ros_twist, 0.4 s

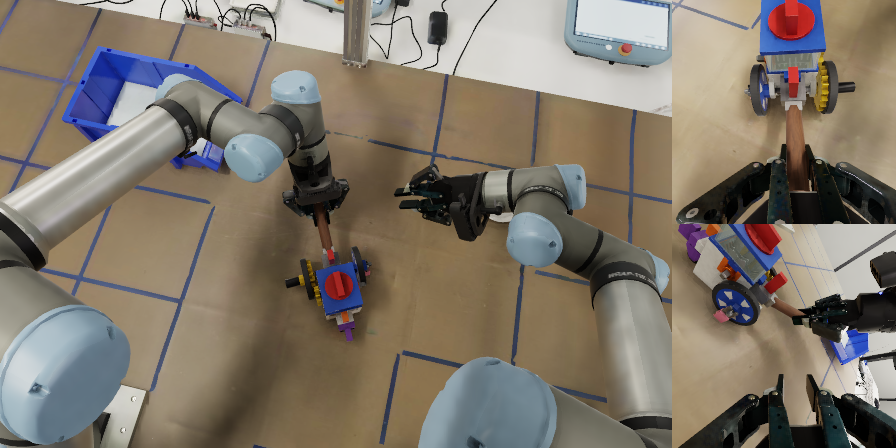R 600 -187 143, -2 82 -57, 45 52 73, 29. L 536 -29 98, -38 -20 -90, -42 91 -3, 23. Camera 256 -122 972, 30 7 -95, 22 -98 0

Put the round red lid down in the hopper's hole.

right_twist: {linear: {x: 0.000, y: 0.000, z: 0.000}, angular: {x: 0.00, y: 0.00, z: 0.00}}
right_gripper: {position: 0.030}
left_twist: {linear: {x: 0.054, y: 0.025, z: 0.000}, angular: {x: 0.00, y: 0.00, z: 0.00}}
left_gripper: {position: 0.000}
